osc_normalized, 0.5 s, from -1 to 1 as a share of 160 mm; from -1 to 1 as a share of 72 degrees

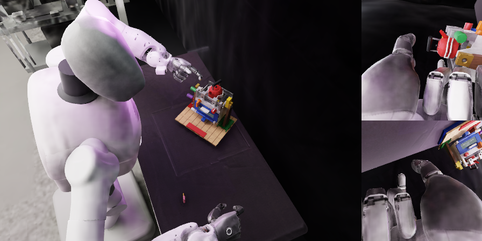R 375 -412 133, 48 47 -74, -78 62 -11, 24, tips -49 -78 195, -47 -110 195, -27 -77 96, -7 -80 91, 11 -88 81. L 486 152 256, 6 -99 11, 65 -4 -75, 67, tips -57 57 196, -57 136 197, -27 77 97, -6 80 92, 12 87 83. Camera 120 -559 1063, 22 52 -83, 92 -40 -1

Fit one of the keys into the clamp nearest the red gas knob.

[-0.082, -0.334, -0.410, 0.080, -0.007, -0.085, 0.51, 0.000, 0.000, 0.000, 0.000, 0.000, 0.000, 0.000, 0.000, 0.000, 0.000, 0.000, 0.000, 0.000, 0.000, 0.000, 0.000, 0.000, 0.000, 0.000, 0.000, 0.000, -0.45, 0.000, 0.000, 0.000, 0.000, 0.000, 0.000, 0.000, 0.000, 0.000, 0.000, 0.000, 0.000, 0.000, 0.000, 0.000]
